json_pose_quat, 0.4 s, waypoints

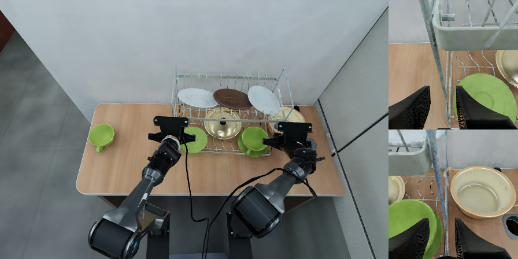R 288 -300 176, 75 -2 -66, -3 -100 -1, 30. L 301 101 178, 75 -1 -66, -2 -100 -1, 30. Camera -141 29 936, 51 -1 -86, 1 -100 1
{"right": {"position": [0.288, -0.300, 0.176], "rotation": [0.002, 0.910, -0.018, 0.415], "gripper": 0.030}, "left": {"position": [0.301, 0.101, 0.178], "rotation": [0.001, 0.912, -0.012, 0.410], "gripper": 0.030}}

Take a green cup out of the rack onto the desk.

{"right": {"position": [0.310, -0.303, 0.159], "rotation": [-0.001, 0.907, -0.022, 0.420], "gripper": 0.018}, "left": {"position": [0.322, 0.100, 0.161], "rotation": [0.006, 0.911, -0.013, 0.413], "gripper": 0.018}}
